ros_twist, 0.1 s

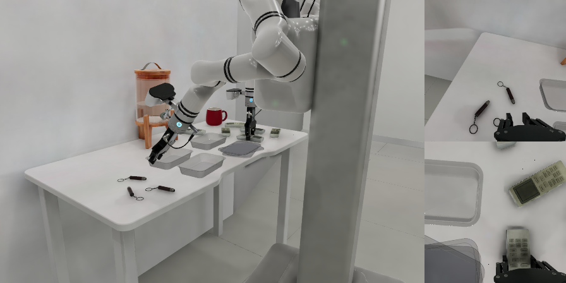R 268 -291 23, 0 0 -100, 9 -100 0, 43. L 264 333 100, 62 -1 -79, 13 -99 11, 26. Camera -394 1014 425, 53 -80 -28, -83 -56 0

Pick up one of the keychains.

right_twist: {linear: {x: 0.000, y: 0.000, z: 0.000}, angular: {x: 0.00, y: 0.00, z: 0.00}}
right_gripper: {position: 0.030}
left_twist: {linear: {x: -0.130, y: 0.006, z: -0.113}, angular: {x: 0.11, y: 1.07, z: 0.00}}
left_gripper: {position: 0.025}
